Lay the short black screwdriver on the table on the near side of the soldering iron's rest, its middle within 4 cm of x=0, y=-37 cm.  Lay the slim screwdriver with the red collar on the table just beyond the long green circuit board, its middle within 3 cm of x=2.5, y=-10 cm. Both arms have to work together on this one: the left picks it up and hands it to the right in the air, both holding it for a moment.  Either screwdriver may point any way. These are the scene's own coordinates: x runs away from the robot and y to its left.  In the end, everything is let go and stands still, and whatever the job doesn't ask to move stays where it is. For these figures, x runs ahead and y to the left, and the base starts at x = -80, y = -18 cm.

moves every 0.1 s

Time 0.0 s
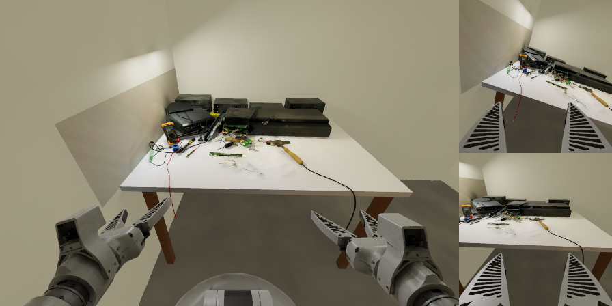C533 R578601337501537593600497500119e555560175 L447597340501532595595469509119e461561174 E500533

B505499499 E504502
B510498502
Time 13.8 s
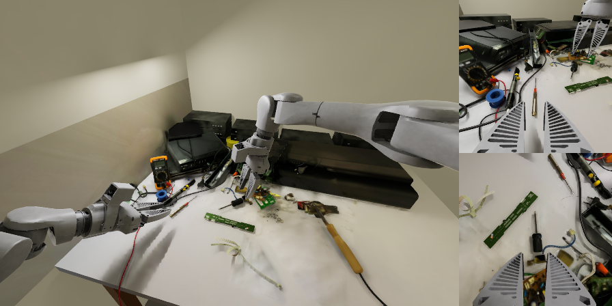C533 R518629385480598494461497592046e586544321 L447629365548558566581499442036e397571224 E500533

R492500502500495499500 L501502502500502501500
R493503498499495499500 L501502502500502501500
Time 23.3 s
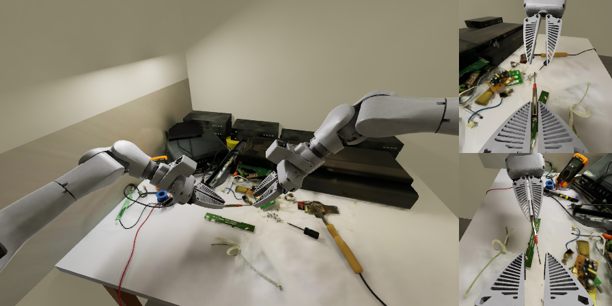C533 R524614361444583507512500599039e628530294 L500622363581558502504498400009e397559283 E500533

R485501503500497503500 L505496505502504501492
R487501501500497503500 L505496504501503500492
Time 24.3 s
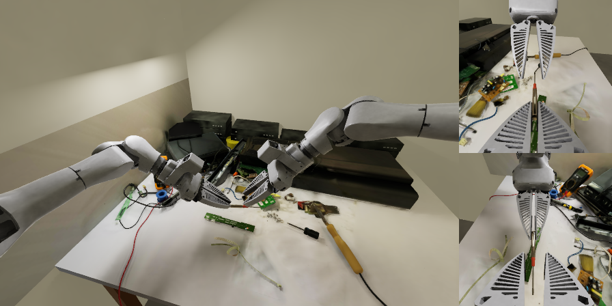C533 R517614362440580505507499600039e625533297 L504621363581558495495499400009e399552291 E500533

L497497504
L499499502
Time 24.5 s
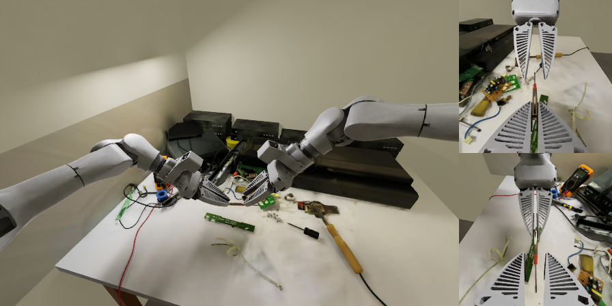C533 R517614362440580505507499600039e625533297 L504620364581559496495500400009e398551291 E500533

hold
hold
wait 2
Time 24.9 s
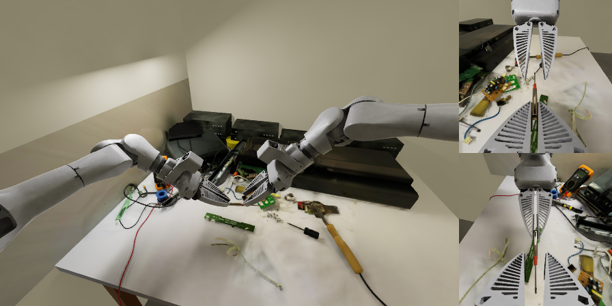C533 R517614362440580505507499600039e625534297 L504620364581559496495500400009e398551291 E500533

hold
hold
R494505501499500500493
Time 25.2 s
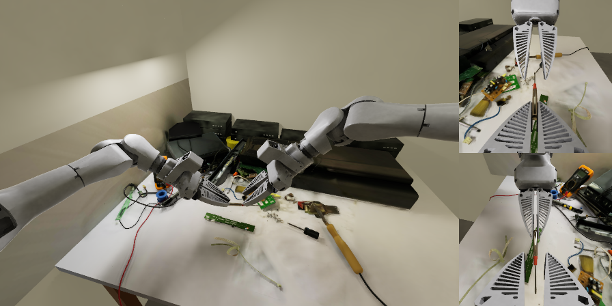C533 R516614363440580505507499600037e625534298 L504620364581559496495500400009e398551291 E500533

R489508501499500500493
R487509500
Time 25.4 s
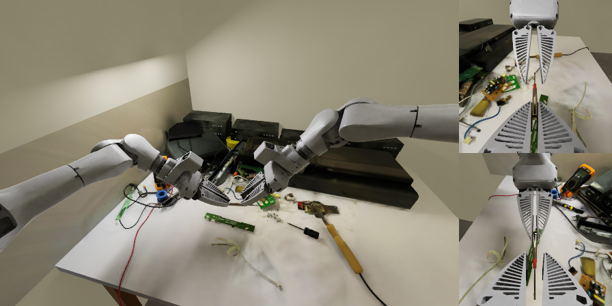C533 R514616363440580504506499600032e623534299 L504620364581559496495500400009e398551291 E500533

R491507500
R494506500
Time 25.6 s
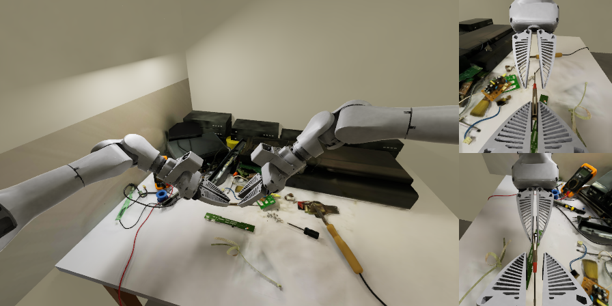C533 R512617363440580504506499600032e622535300 L504620364581559496495500400009e398551291 E500533

R496506500
R496506500
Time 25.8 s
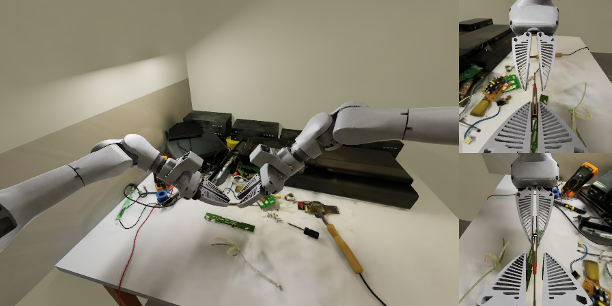C533 R512618363440580504506499600032e622535301 L504620364581559496495500400009e398551291 E500533

R496506500
R496505499
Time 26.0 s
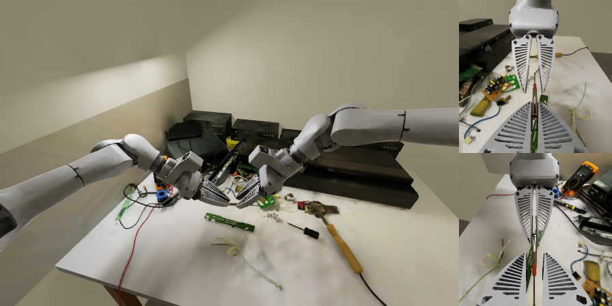C533 R511619363440580504506499600032e621536301 L504620364581559496495500400009e398551291 E500533

R497505499500499500500
R497505500
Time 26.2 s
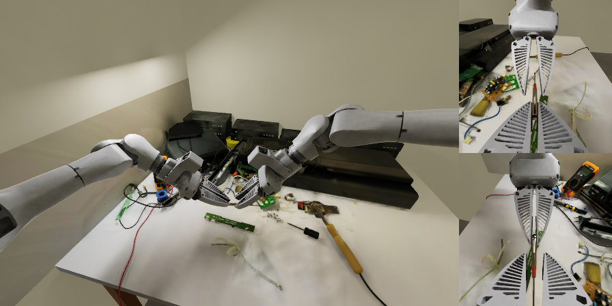C533 R510620364440580504506499600032e621536302 L504620364581559496495500400009e398551291 E500533

R498505499500500500468
R500504498500500500468
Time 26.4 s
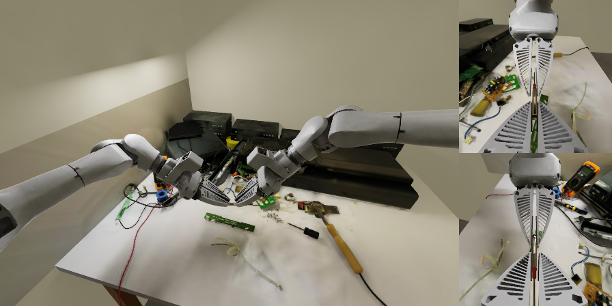C533 R510620363439579504506499600011e621537302 L504621364581559496495500400010e398551291 E500533

R501502498500500500487
R501501499500500500492
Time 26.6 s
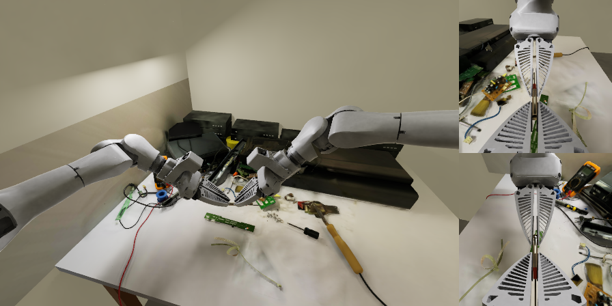C533 R510621363439579504505499600009e621537302 L504621364581559496495500400010e398551291 E500533

R501501500500500499492
R501501500500500499492
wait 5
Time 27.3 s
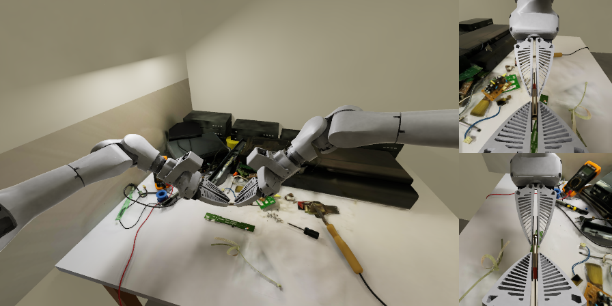C533 R510621363440580504505499600009e620537302 L504621364581559496495500400010e398551291 E500533

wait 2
L499500499500500500528
L499499500500500500528
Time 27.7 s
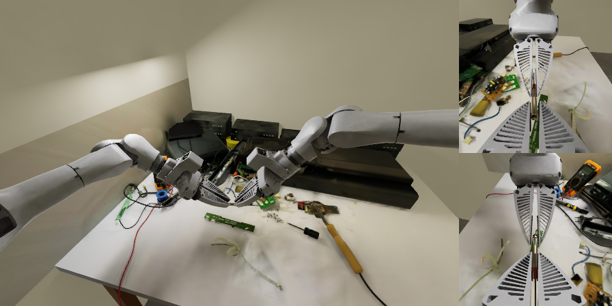C533 R510621363440580504506499600009e620536302 L504620364581559495495500400023e398551291 E500533

L498499500500500500522
L497498501e497490501
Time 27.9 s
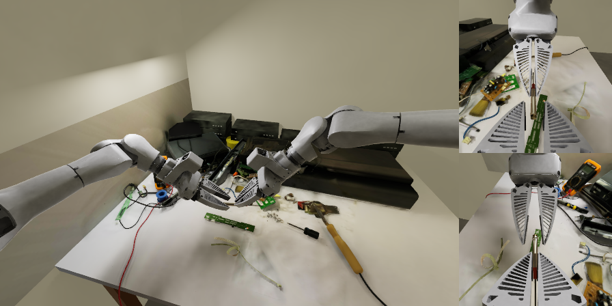C533 R510621363440580504506499600009e620536302 L504621363581559495494499400035e398550291 E500533

L489486499e491481497
L481472502
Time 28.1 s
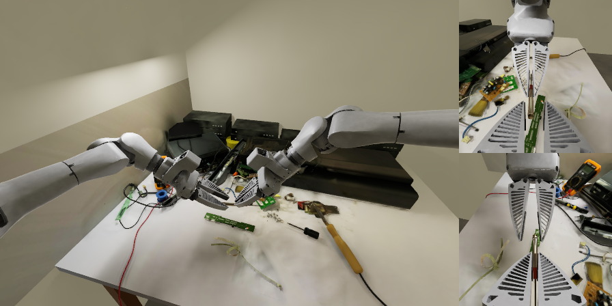C533 R510621363440580504506499600009e620537302 L501617362581558495494499400036e396546290 E500533

R493505509500507501492 L478468497501492501500
R487510518500513501492 L478470492501486501500
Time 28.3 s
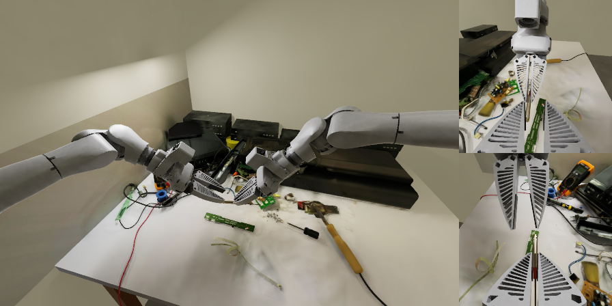C533 R509622367440579509512498599009e620537302 L498609362582557501501501400036e392542286 E500533

R489510511499510500492 L481487490500489502500
R489513511499511500492 L481490486499490502500
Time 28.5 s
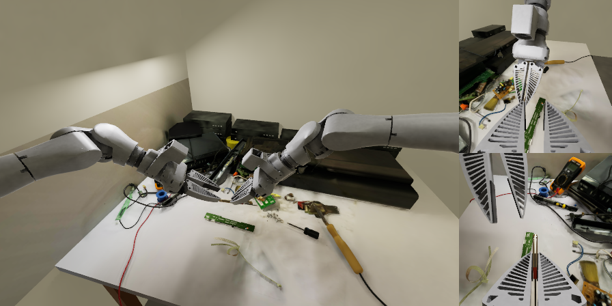C533 R506624369441579513520498598009e618539304 L495605360581558507508501400036e388535278 E500533

R486517518499516500492 L481481486499486501500
R489516512499512500492 L481489487499489502500
